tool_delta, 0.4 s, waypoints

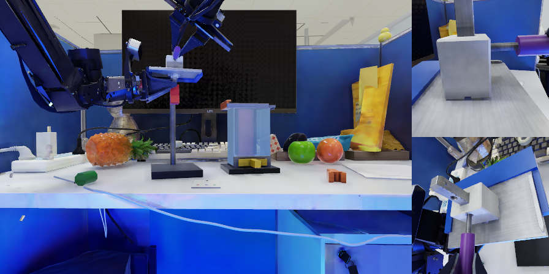R -57 -174 507, -52 53 67, 80 57 17, 11. L -80 -111 562, 97 -12 21, 21 -1 -98, 17. Camera 99, 0 2 100, 100 1 0

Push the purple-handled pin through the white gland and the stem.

R503500503500500500489 L500500500500500500485
